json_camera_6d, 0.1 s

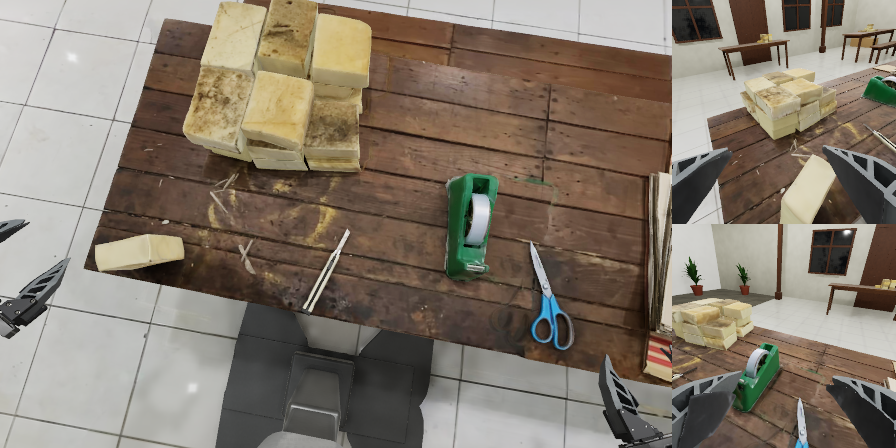R 388 175 483, -21 -86 47, 97 -23 3, 79. L -409 31 521, 57 -65 50, 78 63 -7, 79. Camera 763, 0 -22 -98
{"right": {"position": [0.388, 0.175, 0.483], "rotation": [-0.083, -0.459, -0.885, 0.974, -0.225, 0.025], "gripper": 0.079}, "left": {"position": [-0.409, 0.031, 0.521], "rotation": [0.271, -0.431, -0.861, 0.776, 0.627, -0.070], "gripper": 0.079}}

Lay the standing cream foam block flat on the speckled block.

{"right": {"position": [0.388, 0.175, 0.483], "rotation": [-0.083, -0.459, -0.885, 0.974, -0.225, 0.025], "gripper": 0.079}, "left": {"position": [-0.416, 0.037, 0.534], "rotation": [0.456, -0.437, -0.775, 0.646, 0.762, -0.050], "gripper": 0.079}}
